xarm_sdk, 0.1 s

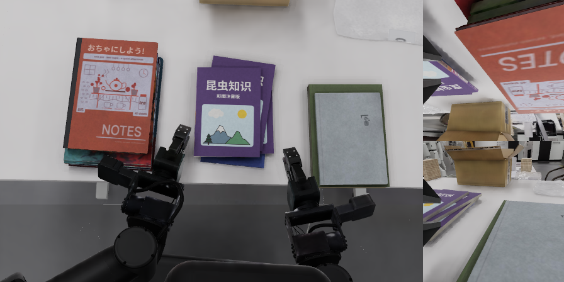R 357 -119 71, 87 24 -43, -41 -13 -90, 23. L 388 116 67, 85 -20 -49, 48 -12 87, 22. Camera 138 31 1152, 22 2 -98, 9 -100 0
right.set_servo_cartesian([357.3, -119.0, 70.5, -115.6, -0.5, -74.2])
right.set_gripper_position(180)
left.set_servo_cartesian([387.6, 115.6, 66.6, 119.6, -0.1, 76.7])
left.set_gripper_position(173)

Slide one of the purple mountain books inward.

right.set_servo_cartesian([367.1, -104.5, 69.6, -116.6, -0.3, -73.2])
right.set_gripper_position(174)
left.set_servo_cartesian([383.9, 114.0, 64.7, 119.6, -0.1, 77.2])
left.set_gripper_position(169)
